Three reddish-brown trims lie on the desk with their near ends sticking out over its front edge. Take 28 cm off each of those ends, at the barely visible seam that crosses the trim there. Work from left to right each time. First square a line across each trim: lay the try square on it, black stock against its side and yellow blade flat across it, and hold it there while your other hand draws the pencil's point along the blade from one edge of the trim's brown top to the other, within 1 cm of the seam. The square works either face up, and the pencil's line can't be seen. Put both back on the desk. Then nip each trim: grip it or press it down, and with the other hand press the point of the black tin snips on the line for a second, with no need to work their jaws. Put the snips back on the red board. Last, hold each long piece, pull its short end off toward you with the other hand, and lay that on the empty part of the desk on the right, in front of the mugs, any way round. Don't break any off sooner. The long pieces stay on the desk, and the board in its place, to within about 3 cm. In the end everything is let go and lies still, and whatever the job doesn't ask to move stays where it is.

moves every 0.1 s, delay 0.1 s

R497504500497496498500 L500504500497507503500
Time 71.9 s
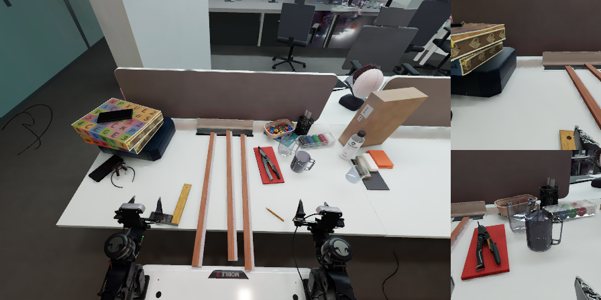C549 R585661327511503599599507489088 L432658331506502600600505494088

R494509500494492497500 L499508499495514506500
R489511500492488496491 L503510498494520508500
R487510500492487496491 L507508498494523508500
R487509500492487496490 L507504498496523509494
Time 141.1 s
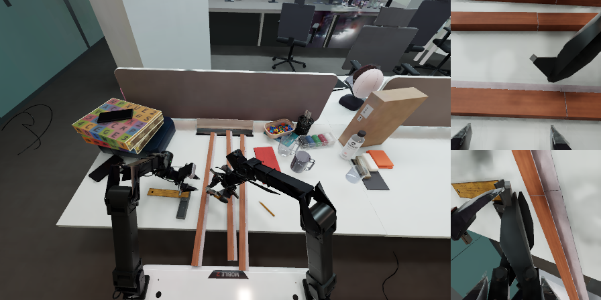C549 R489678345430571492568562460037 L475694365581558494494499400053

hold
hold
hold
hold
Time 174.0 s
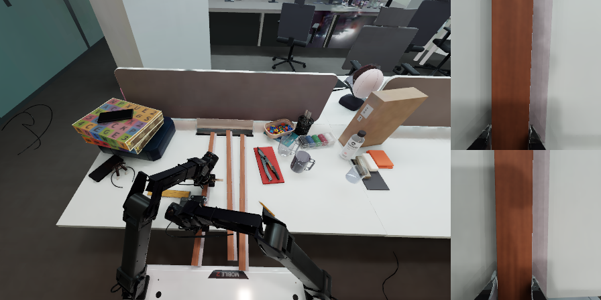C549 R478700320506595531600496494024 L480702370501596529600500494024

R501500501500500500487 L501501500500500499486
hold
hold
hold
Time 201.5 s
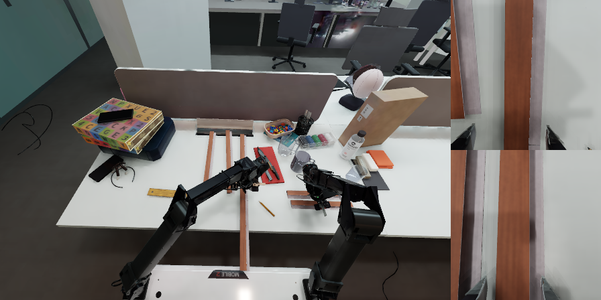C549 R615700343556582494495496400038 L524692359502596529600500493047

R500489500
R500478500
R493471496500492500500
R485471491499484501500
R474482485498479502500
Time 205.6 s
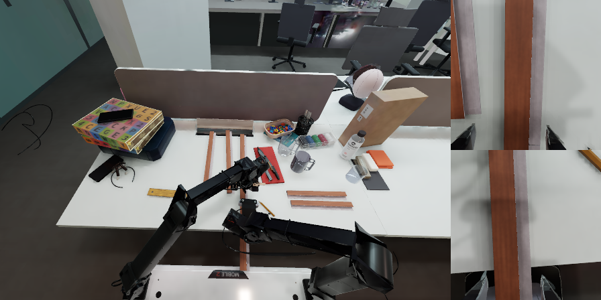C549 R525690315507590543599497489038 L524692359502596529600500493047

R489499500501496501500
R492499500
R496499501
R497499501
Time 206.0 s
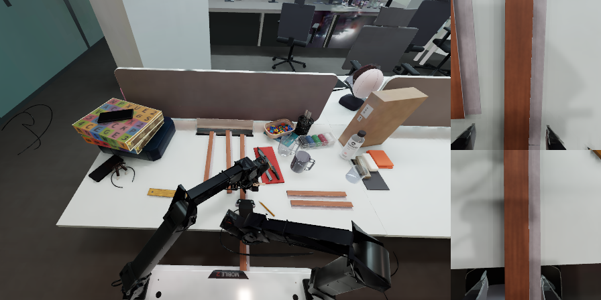C549 R523690314506590544600498492038 L524692359502596529600500493047

R497499501
R497499501
R497499501
R498500501
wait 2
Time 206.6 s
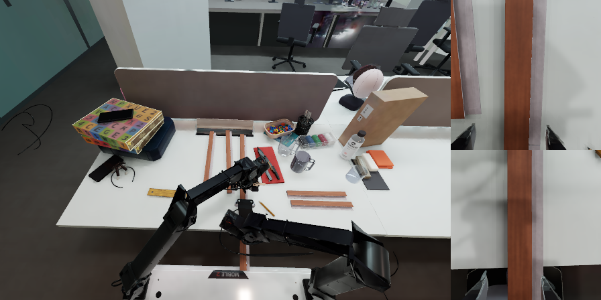C549 R522690314505590544600498493038 L524692359502596529600500493047

hold
hold
R501508500 L501509500
R501515500500500499500 L501516500
R502517500 L501519500
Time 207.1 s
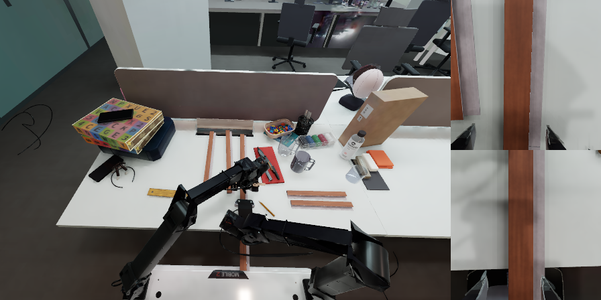C549 R522692314505590544600498493038 L524693359502596529600500493047

R501513500500500499500 L502515500
R501510501 L502511501
R501508501 L502510500
R501508501 L501509500
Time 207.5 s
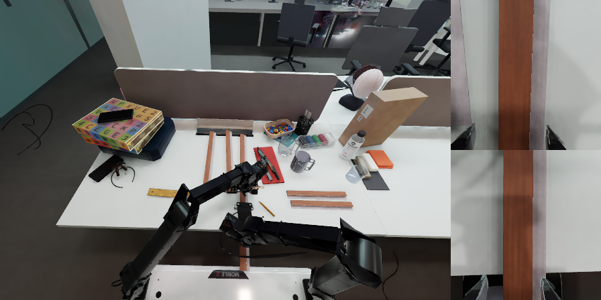C549 R523696314506590544600497493038 L524698359502596529600500493047

R501507501 L501509500
R502508501 L501509500
R501505501 L501507500
R501504501 L501505500
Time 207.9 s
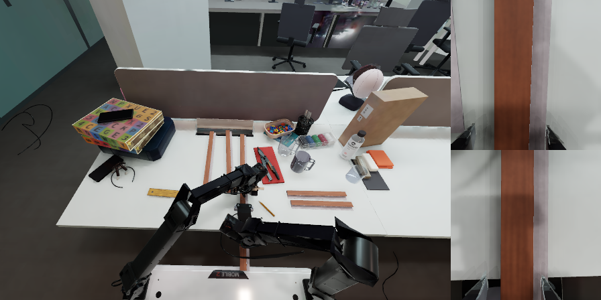C549 R523699314506590544600497493038 L524701359502596529600500493047

R501503501 L501504500
R502502501500500499472 L500503499500500501462
R502501500500500499472 L500503499500500501462
R502500500500500499482 L500501499500500501475
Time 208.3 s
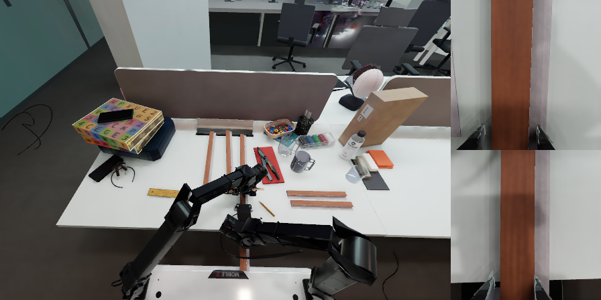C549 R523700314506590544600497493026 L525702359502596529600500493029

R501500500500500499486 L500501499500500500486
R501500500500500499486 L500501499500500500485
R501500500500500499486 L500501499500500500486
hold
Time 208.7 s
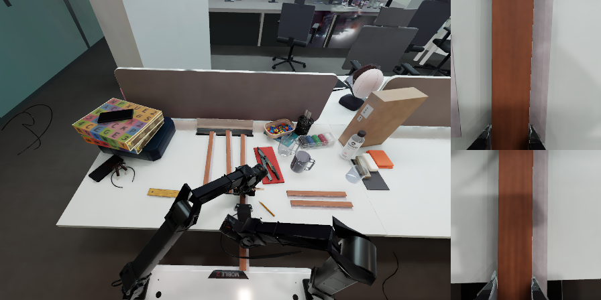C549 R523700314506590544600497493024 L525702359502596530600500493024

hold
hold
hold
R501500499 L500501501
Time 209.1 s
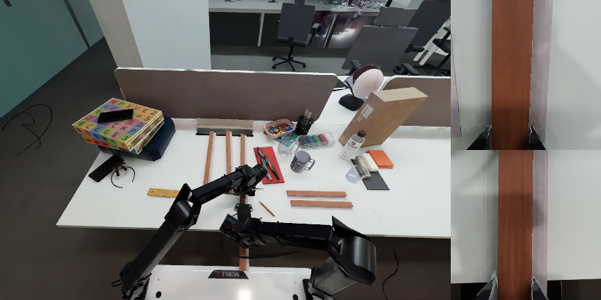C549 R523700314506590544600497493024 L525702359502595530600500493024

R501499498 L500500503
R501499497 L500500504
R500499495 L500500506
R499494493 L500500505
R499491491 L500500504
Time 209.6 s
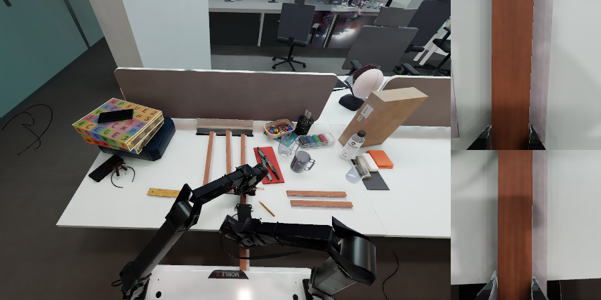C549 R523700314508589545600495492024 L525702359502596529600500493024

R498491491 L499501504
R496491492 L498503506
R495489492499499503490 L497504507
R495488492499499503490 L496504508
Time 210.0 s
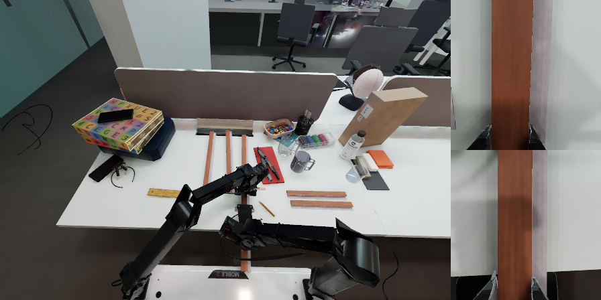C549 R524698313509589545600494492024 L526701358503596528600499493024

R494488492498499503490 L496505509
R493488493498499503490 L495507510
R492489494498499504490 L494509510
R495494499500501504490 L496504504
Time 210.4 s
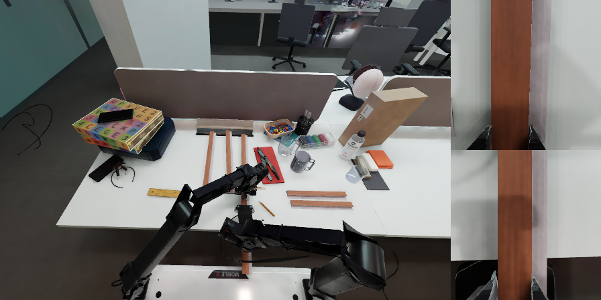C549 R524694311508589545600494494024 L526702360502595530600500493024

R498498498
R497498499
R498499499
R498499499
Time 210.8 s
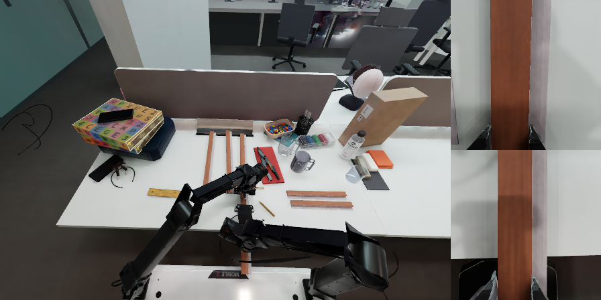C549 R523693311508589545600495494024 L525702361502595530600500493024

R498499499
R498500499
hold
hold
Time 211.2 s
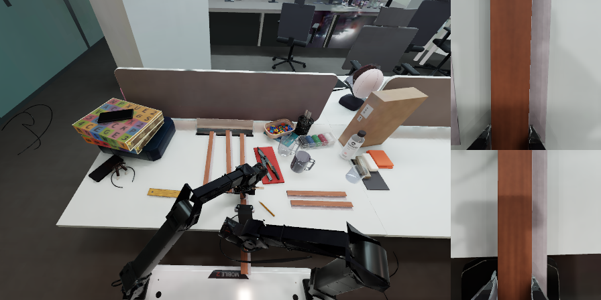C549 R523693311507589544600496493024 L525702361501595530600501493024

hold
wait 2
R514495503500502500490
R528490505500504500490
R537486507500505499490
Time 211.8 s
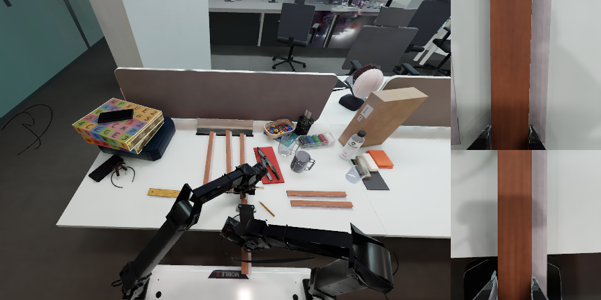C549 R525692311506589544600498491024 L525702361502595530600500493024

R524492503499502498490
R525498503499508498490 L500500500500500500514
R532502505499514498490 L500500500500500500508
R529501505499513499490 L499499500500500500505
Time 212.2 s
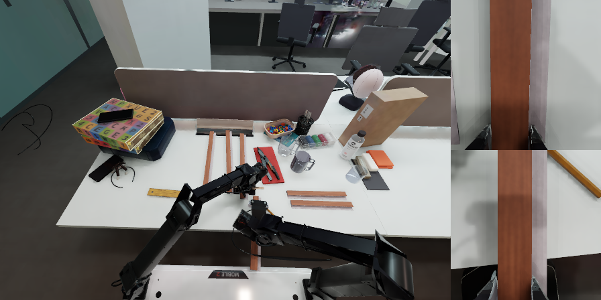C549 R536689313510590543598498482024 L525702361502596529600500493030

R529500505500514499490 L499497501500500500510
R534500507500517499490 L500496501500500500511
R528501505500513498490 L500496501501500500507
R528501505500513498490 L500488501
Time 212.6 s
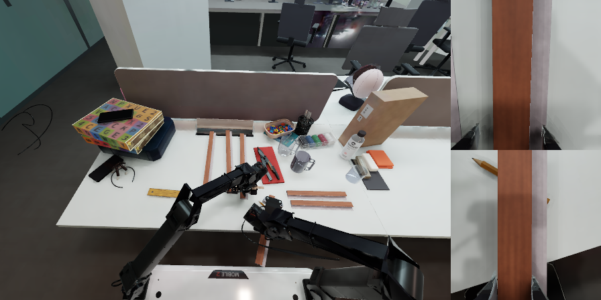C549 R547689316518590540593497464024 L525702361502596529600500493042

R533500506500516499490 L500478500
R528500505500513499490 L500479501
R528500504500514498490 L495479500
R534501506500517498490 L490476500
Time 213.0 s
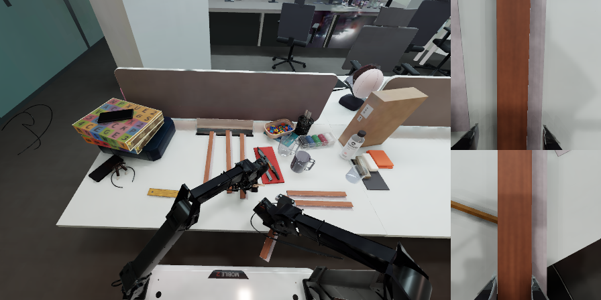C549 R556689318525590536585498448024 L525697361502596529600500493043

R528501504500513498490 L492478501
R529500504500513498490 L488479503
R534500506500516499490 L481483502
R527500504500513499490 L484486502
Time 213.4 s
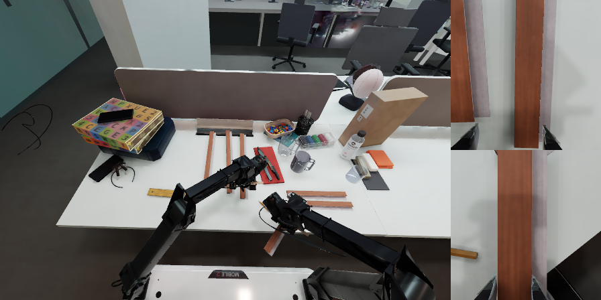C549 R567689320532590531574497432024 L521691360501596528600501493043

R526501504499513499490 L484486503
R532501505499516499490 L481487502
R526500504499513499490 L485489501
R526500505500513500490 L484487503
